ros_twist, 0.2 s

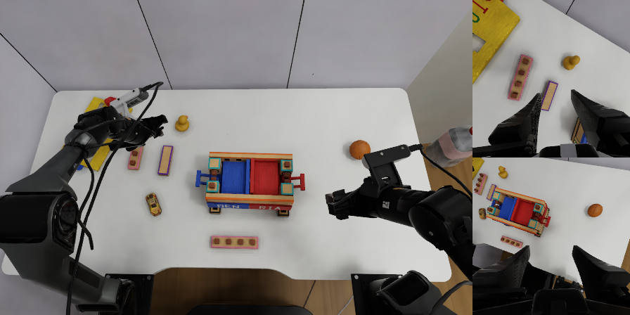R 192 -203 239, 39 25 -89, 26 -95 -15, 82. L 401 274 115, 33 -16 -93, 35 -89 28, 55. Camera 12 8 854, 40 3 -92, 0 -100 -4

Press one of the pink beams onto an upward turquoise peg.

right_twist: {linear: {x: 0.000, y: 0.000, z: 0.000}, angular: {x: 0.00, y: 0.00, z: 0.00}}
right_gripper: {position: 0.081}
left_twist: {linear: {x: -0.040, y: 0.079, z: -0.060}, angular: {x: 0.29, y: 0.01, z: -0.37}}
left_gripper: {position: 0.056}
